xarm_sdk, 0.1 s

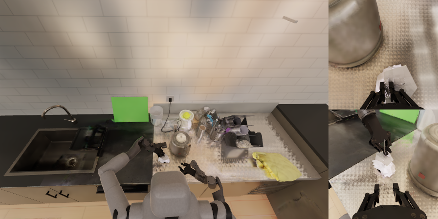R 344 -117 138, 60 72 -34, 77 -64 0, 27. L 477 17 73, 1 -67 -74, -100 -1 0, 9. Camera -90 47 1247, 69 -3 -72, -3 -100 2
right.set_servo_cartesian([344.2, -117.0, 138.2, 179.7, -70.4, 50.4])
right.set_gripper_position(315)
left.set_servo_cartesian([477.0, 17.0, 72.9, -179.9, -41.9, -89.6])
left.set_gripper_position(101)

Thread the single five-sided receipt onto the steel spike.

right.set_servo_cartesian([344.2, -117.1, 138.0, 179.6, -70.4, 50.5])
right.set_gripper_position(321)
left.set_servo_cartesian([476.9, 16.4, 61.4, -179.9, -42.0, -89.6])
left.set_gripper_position(0)
